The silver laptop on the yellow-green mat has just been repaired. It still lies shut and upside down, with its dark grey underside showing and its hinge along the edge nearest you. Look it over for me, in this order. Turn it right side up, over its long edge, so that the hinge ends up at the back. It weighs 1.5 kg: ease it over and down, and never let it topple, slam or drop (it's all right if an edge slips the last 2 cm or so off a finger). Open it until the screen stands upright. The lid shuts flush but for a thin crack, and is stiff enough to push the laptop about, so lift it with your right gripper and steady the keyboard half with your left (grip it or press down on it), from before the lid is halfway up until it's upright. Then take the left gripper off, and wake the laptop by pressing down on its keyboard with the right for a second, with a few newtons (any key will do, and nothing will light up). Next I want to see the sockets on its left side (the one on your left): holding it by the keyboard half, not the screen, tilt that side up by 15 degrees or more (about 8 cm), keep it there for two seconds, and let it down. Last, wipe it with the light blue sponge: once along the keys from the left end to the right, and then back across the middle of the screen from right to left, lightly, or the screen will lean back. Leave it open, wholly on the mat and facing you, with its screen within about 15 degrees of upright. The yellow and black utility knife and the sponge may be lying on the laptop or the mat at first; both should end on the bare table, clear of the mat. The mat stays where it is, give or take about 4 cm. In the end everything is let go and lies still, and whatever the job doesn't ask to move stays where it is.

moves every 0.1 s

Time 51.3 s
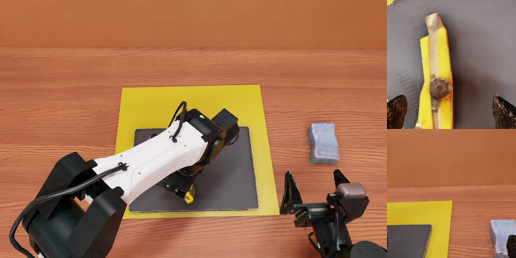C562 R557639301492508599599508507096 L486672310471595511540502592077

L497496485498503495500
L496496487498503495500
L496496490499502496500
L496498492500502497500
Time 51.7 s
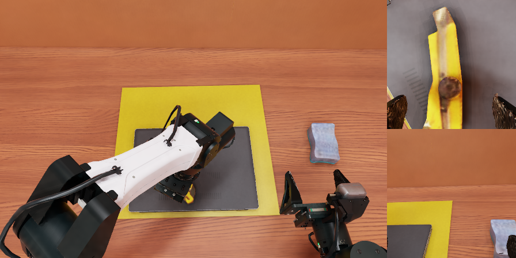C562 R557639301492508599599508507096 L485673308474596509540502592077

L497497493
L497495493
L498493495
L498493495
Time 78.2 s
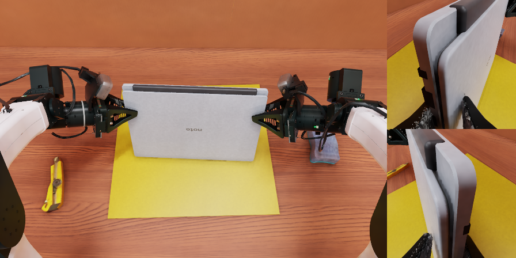C562 R533648339411536528540532586023 L463648343590533528539468413025

R489504497466504523506 L510501503467495477506
R489507496466504523500 L511504503466495478500
R490509498468503521500 L511507504467495478500
R490510498469503519500 L511507504469496480500
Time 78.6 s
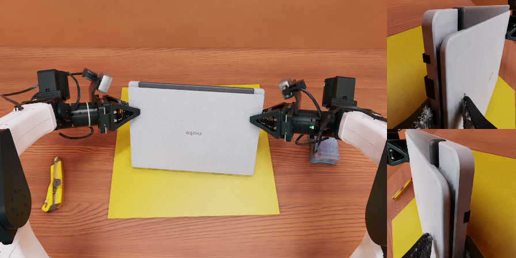C562 R533655341409532528542560567023 L464655347591530528541441431025

R491511500471502518500 L512508502468496481500
R491511501472502517500 L512508503470497482500
R491508503476502516500 L512506504472497483500
R491506505478503515500 L513505505474498484500
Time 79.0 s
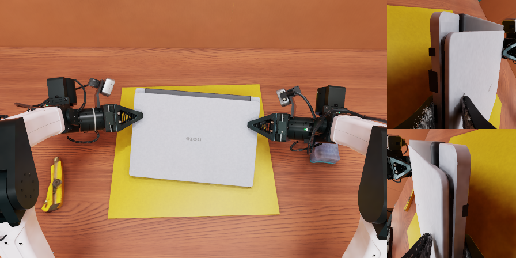C562 R533665342409532527541581541023 L463665349591531528541420455024

R491504505482503513500 L514502506477498485500
R491504505482502512500 L514501506479498486500
R490505504483501511500 L515502505479498487500
R490505505484501510500 L515502505480499488500
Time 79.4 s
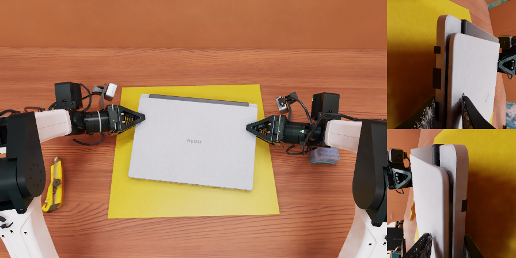C562 R534673343410534527539590519023 L463674352590533528540411478023

R490502508487502509500 L515499506483499489500
R490500511489502508500 L515497507485499489506
R490496511489502506500 L515494506486499491500
R490494510489502504500 L514491505486499493500
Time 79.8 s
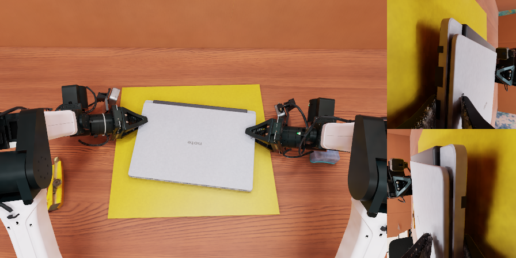C562 R535680343412537528539592499023 L464681353588538528540409497023

R492488511492501502514 L511485504488498495514
R493484511494501500513 L508481506491498497514
R497487510496501498516 L503485504493498501517
R503492508498501494509 L497491504495498505509
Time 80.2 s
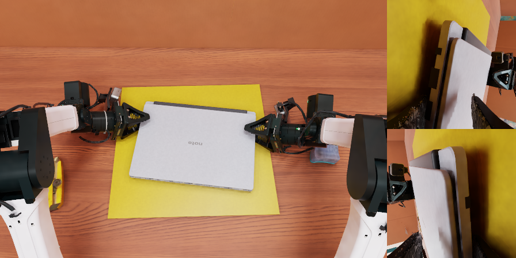C562 R534679344412540525538592487042 L465680354588540525538408511042

R510496507499501492506 L490495503497499508505
R517499506500501490500 L483499504499499510500
R520500505501501490500 L478500505501499510500
R525500505502502489500 L476501505502499511500
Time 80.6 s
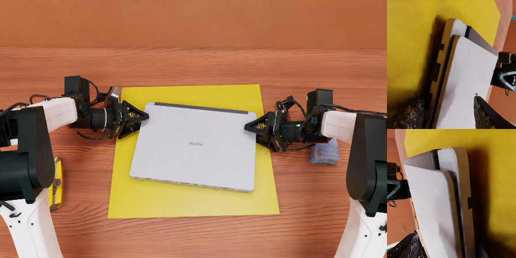C562 R535679343414546522543589483045 L463680353585547521544412518045

R528496504503502489500 L474499504503499510500
R530491503504503489500 L472496503504499509500
R528486496506503490495 L474494492506500508495
R524481489508503492495 L476492482507501507495
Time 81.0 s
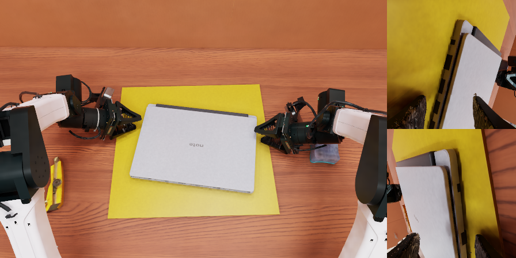C562 R543679341419554523550584478042 L458680351583552521549415520042

R514482477509502495491 L479492469508502506491
R506485471509501498491 L481491462509503506491
R504488472509501499491 L484491462510504505491
R503493471508501500491 L487492462510504504491
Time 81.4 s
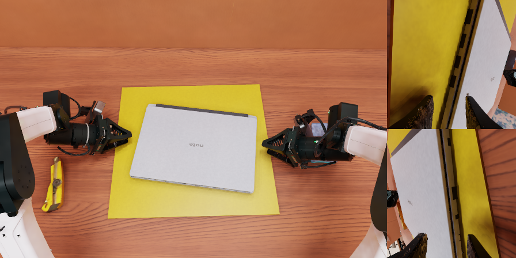C562 R545677330423557528553582479029 L453680339581555520552416518029

R502496473508501500491 L490494464510504503491
R501497475507500500491 L492495467509504503491
R500495484507499501491 L493494478509503503491
R500496489507499501491 L494494483508502503491
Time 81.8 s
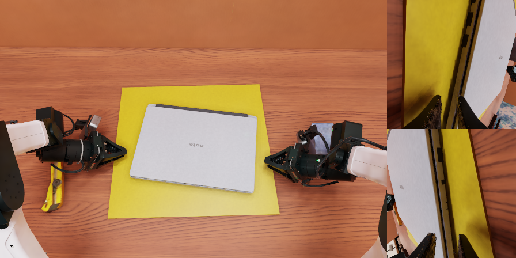C562 R545679321424558530554582479015 L451681329582555519553416514015

R499498491507499501492 L495494485507501502492
R498498490506499502495 L495495486507501502494
R498497492506498502500 L495495489507501502500
R499495495506498501500 L495495491507501502500
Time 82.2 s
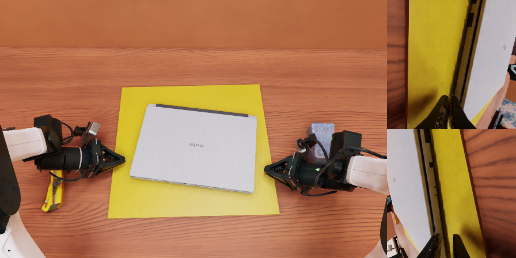C562 R545681316424558530554581478008 L451682324582554519553416513005

R499494498507498501500 L495494494507500502500
R499494499508499501500 L495494494506500502495
R499495498507499502500 L496494494506500502495
R499496497505499502500 L496494493506500502500
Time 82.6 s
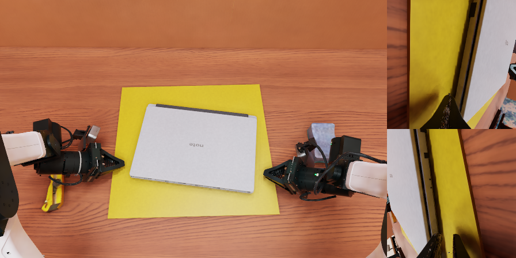C562 R544682314425558531554581479008 L451682322582554519553416512000

R499495499505499502500 L495494495506500502500
R499493502506498502500 L495494498505500502500
R499492503506498502500 L495494500505500502506
R499491503506498502500 L495494500505500502500
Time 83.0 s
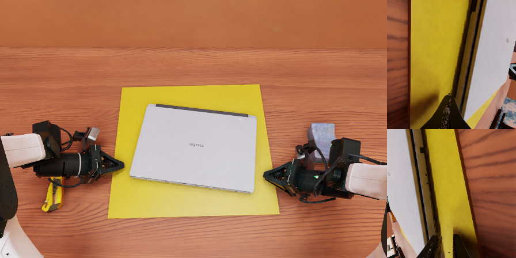C562 R544683313425558531554581480008 L451682321582554520553416512000

R499491503506498502500 L495494500505500502500
R500491504506499502500 L495494500505500502500
R499492503505499502500 L496495500504500501500
R498493502504499502500 L498497500503500501500
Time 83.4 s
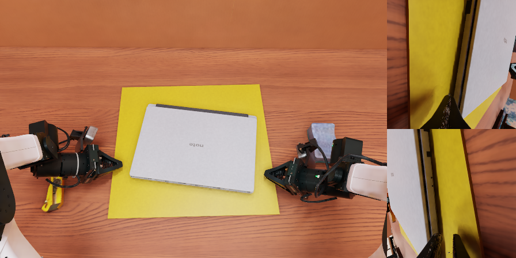C562 R545682314425557532555582482008 L450681321581555522554416509000

R498496500502499502500
R498498500
R499499500
hold
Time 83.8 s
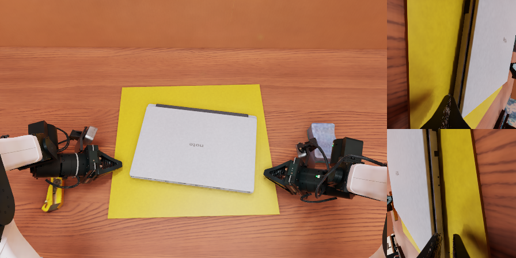C562 R544681314423555533554583485008 L450681321581555522554416508000

hold
hold
R498502498 L501502501500501500490
R497503496500502500500 L503504501500502500500
R493505492499504500500 L505508503500504500500
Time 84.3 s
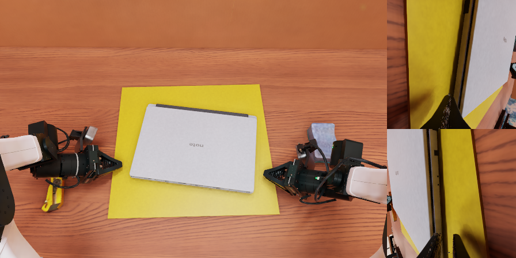C562 R544681314424555535554583487008 L450681321581555522555416507000

R491507489497506501500 L508512504500505500500
R489510488495506501500 L509516505499506500500
R488513488493506501500 L511519505498506499500
R490513491493504500500 L511517504499505499500
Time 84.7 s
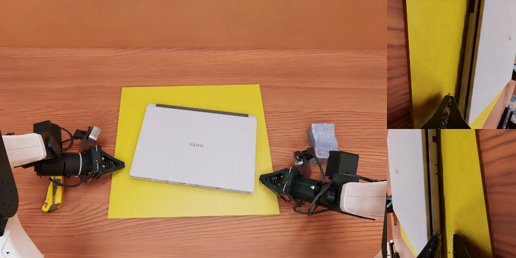C562 R541683311425553540552584486008 L451684321581555519555417505000

R492512495493503499500 L511515503499504500500
R492509498494502499500 L510511503
R492510498495502499500 L512510500497502498500
R491509497495501501500 L511509499496501498500
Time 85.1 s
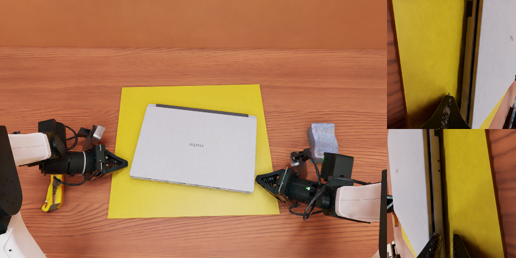C562 R539683311425552541551585486008 L453685323581555520556417500000

R491508496494500502500 L512508498495501497500
R491508495493499502500 L512508496494500496500
R490508494494498503500 L511507496495500496500
R490507495495498503500 L510506495494500495500
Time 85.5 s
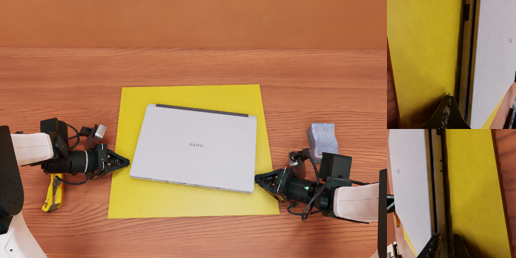C562 R538683312424551541550585486008 L454685324582554520555417500000

R490507494495498503500 L510506495494501496500
R490507494495498503500 L510506495495501496500
R490507493494498503500 L510506495495501496500
R490507493494498502500 L509506495495501496500
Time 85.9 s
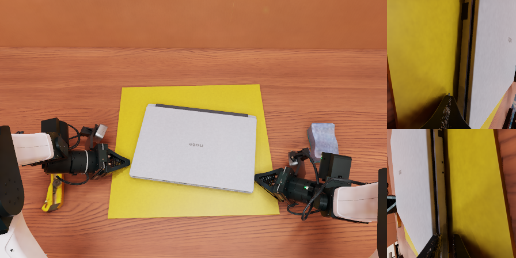C562 R538683312424551541549586486008 L454685324582554520555416500000

R491508493495497502500 L509506495495501496500
R491508493495497502500 L509506495495501496500
R492507494495498501500 L507506496495500497500
R493508494495498501500 L504506497496500498500
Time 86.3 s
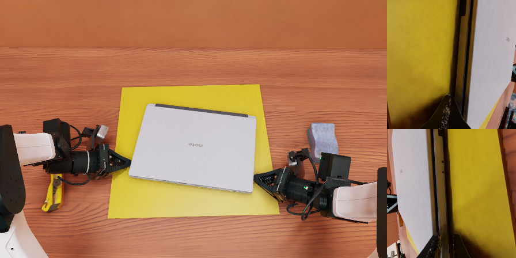C562 R537683312423550540548586485008 L455685323583552519553415502000

R493508494495498501500 L504506497496501499500
R493508494495498501500 L504506497497501499500
R493508494495498501500 L504506498
R493506495495498501500 L504506498
R492504495495498501500 L504505497
R491500495495498502500 L504505497
R491496496495498503500 L504504498
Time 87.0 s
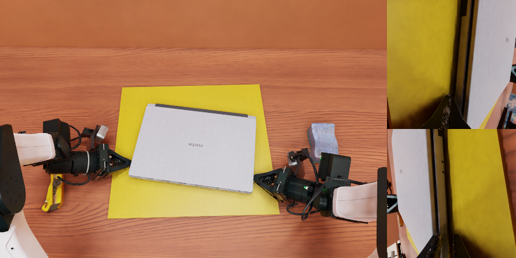C562 R537683312423550540548586485008 L455685323583552519552415503000

R489490497495498505500 L504503499
R488484498496498506500 L504503499
R487479499497497507500 L504502500
R486474501499496509500 L505501500
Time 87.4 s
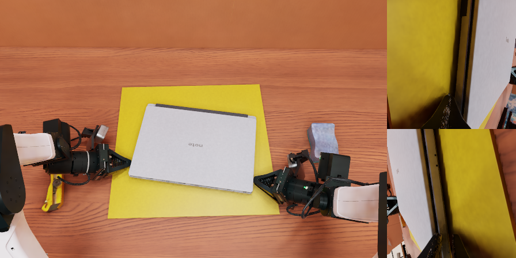C562 R537683310424552538547585477007 L455685323583552519552415503000

R485469503502496511500 L505500500
R484464505504496513500 L505500500
R484460505506496514500 L505500500
R483459503507495516500 L506500500
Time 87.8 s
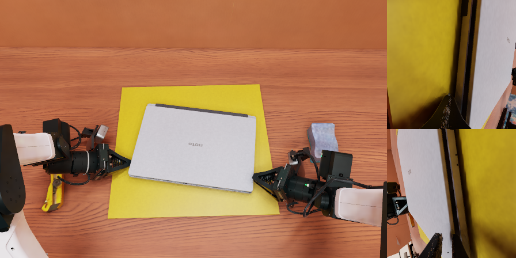C562 R535676311421546539541589479007 L455685323583552519552415504000

R486467501506497515493 L506500500
R491480500503501511493 L505500500
R492486499502504510500 L504500500
R492489500501505509500 L503500501
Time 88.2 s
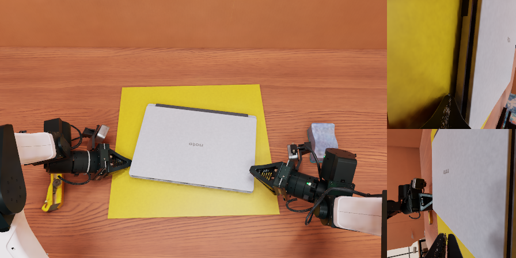C562 R532668313416532545532594493000 L456685323583553518553415504000

R492492501498507509500 L502500501
R492496502496509509500 L501500502
R493500503493511509500 L500500502500501501500
R495503505491514508500 L499500502
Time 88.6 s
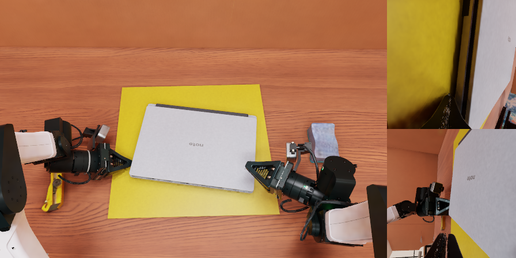C562 R528662313416519551524597503000 L456685323583553517553415505000

R498504509490515507500 L497497501
R501504511491516506500 L494495501501501502500
R503505512492515505500 L491489502502500501500
R505506511492513503500 L489483503503499500500
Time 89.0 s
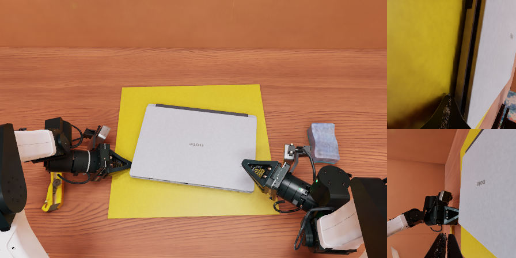C562 R527660314419515557518598499000 L456684321583554514554416508000

R506507510493511502500 L489479503503497498500
R506506509495510501500 L491474504503496496500
R505505508496509500500 L499474505504495495500
R505506508496508500500 L506476506505494495500
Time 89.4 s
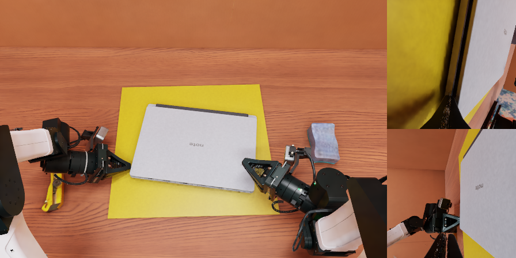C562 R527661315422515561516599496000 L456682320584553513551415512000

R506505508497508500500 L515483503504494495500
R505503507498507500500 L522489500501495495500
R503502505499505500500 L524498496498497497500
R502501504499504500500 L524503494497498497500
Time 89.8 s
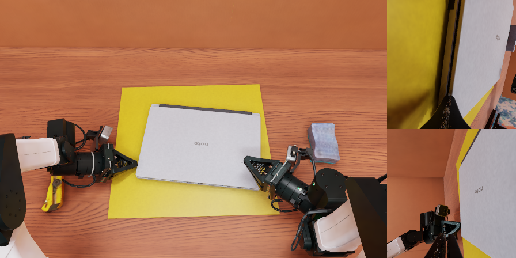C562 R528661317426517565516599493000 L461681321584550520549413510000

R502500503499504500500 L514513491495498501500
R502499503500504500500 L506523488492498506500
R502493505500504500500 L497532485490498512500
R503487508501505500500 L493540482489498516500
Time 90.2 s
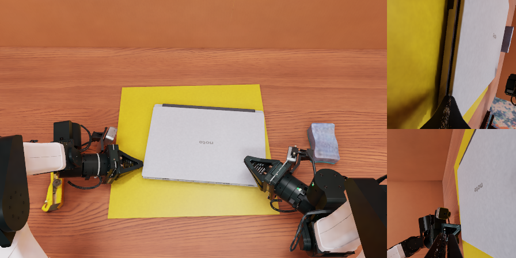C562 R529662317428518567515598489000 L464681321586547521546412512000

R504475512503506500500 L491543481488498518500
R505466517505507500500 L489546481488498520500
R506458522506507500500 L489545482488499520500
R507454526507506500500 L489545482489499520500
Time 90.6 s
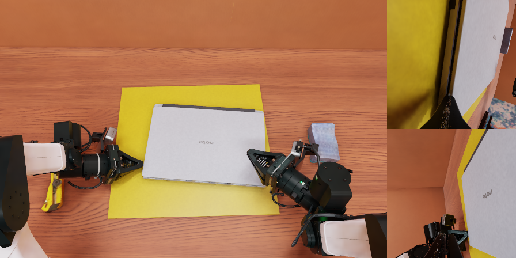C562 R530655320431520570515598487000 L464681321586547521545412513000

R506454527506505500500 L489545482489499520500
R505456528505504500500 L489545482489499520500
R505460530504504499500 L489545482489499520500
R505462532504503499500 L489545482490499520500
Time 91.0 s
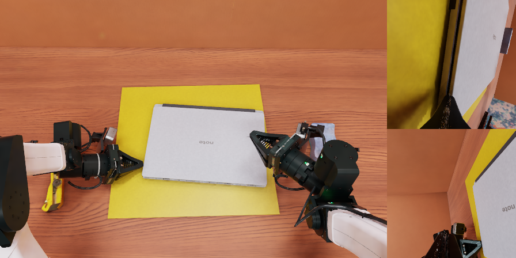C562 R530646327433521571515598485000 L464681321586547521545412513000

R505465534504503499500 L489545482490500520500
R504466535504503499500 L489545482489500521500
R504472538503503499500 L489545482489500521500
R504479540501503499500 L489546481489500521500
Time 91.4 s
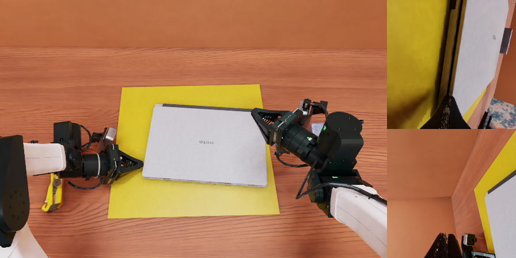C562 R531638337433521571515598485000 L464681321586547521545412513000

R504484541 L489546481489500521500
R505485542 L489546480489500521500
R505488540502502500500 L489546480489500521500
R506491536 L489546480489500521500
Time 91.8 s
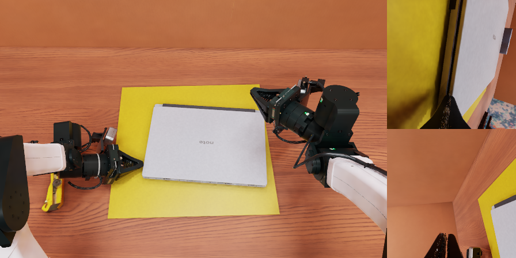C562 R531636349433521572515598485000 L464681321586547521545412513000

R506494530500501499500 L489546481489500521500
R506494521 L489546481489500521500
R507492519 L489546480489500521500
R507492519503502499500 L489546480489500521500
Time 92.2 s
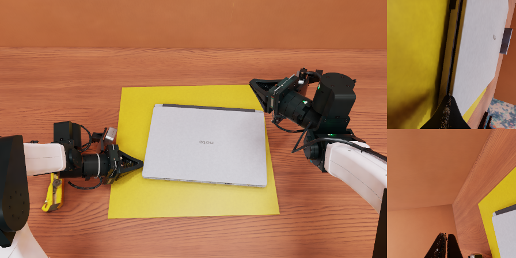C562 R531636355434523571515597483000 L464681321586547521545412513000

R508494519503502499500 L489546480489500521500
R508495517 L489546481489500521500
R508494516 L489546481489500521500
R507493516 L489546480489500521500
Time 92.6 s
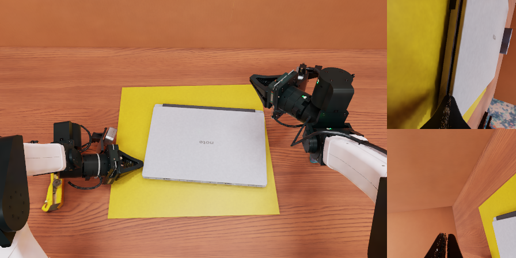C562 R531636358434523572515597483000 L464681321586547521545412513000

R507493517502501499500 L489546480489500521500
R508494515 L489546480489500521500
R507494512 L489546481489500521500
R506494508 L489546481489500521500
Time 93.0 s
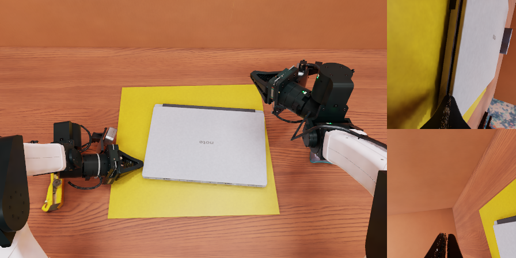C562 R532636360434523572515597482000 L464681321586547521545412513000

R506494507 L489546481489500521500
R506494507 L489546480489500521500
R506494507 L489546480489500521500
R504495505 L489546480489500521500
